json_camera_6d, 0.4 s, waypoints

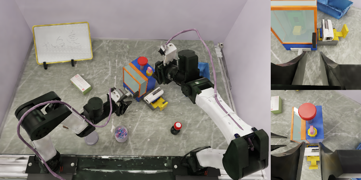R 94 -78 882, -57 -38 73, 79 -51 35, 32. L -36 43 954, 76 -49 43, 64 67 -37, 31. Camera 938, 4 -52 -86
{"right": {"position": [0.094, -0.078, 0.882], "rotation": [-0.236, -0.772, -0.590, 0.787, -0.508, 0.350], "gripper": 0.032}, "left": {"position": [-0.036, 0.043, 0.954], "rotation": [0.110, -0.558, -0.823, 0.645, 0.670, -0.368], "gripper": 0.031}}

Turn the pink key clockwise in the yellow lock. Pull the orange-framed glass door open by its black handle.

{"right": {"position": [0.085, -0.084, 0.893], "rotation": [-0.237, -0.773, -0.589, 0.787, -0.508, 0.351], "gripper": 0.032}, "left": {"position": [-0.023, 0.036, 0.963], "rotation": [0.112, -0.562, -0.820, 0.643, 0.670, -0.372], "gripper": 0.030}}
